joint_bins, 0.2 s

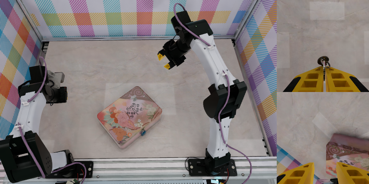R joints 20 117 129 -84 -21 70, 394 -106 233, 14 42 -90, -71 -59 -39, 29. L joints 13 74 54 -46 10 11, 296 345 123, 44 -7 -90, -2 -100 7, 1. Camera -155 4 943, 49 0 -87, -1 -100 -1

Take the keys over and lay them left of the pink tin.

128 129 129 126 127 128 82 128 141 123 135 116 122 0
